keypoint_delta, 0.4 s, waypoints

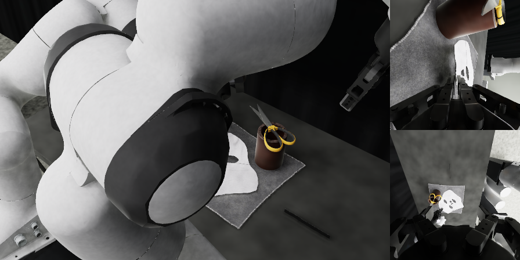R 284 474 614, -23 95 20, -65 0 -76, 85. L 79 887 957, 7 55 -83, -13 -82 -55, 5. Camera 941, 0 68 74, 100 0 0

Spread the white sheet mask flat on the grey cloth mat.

R500500500 L502500506501504503499496497
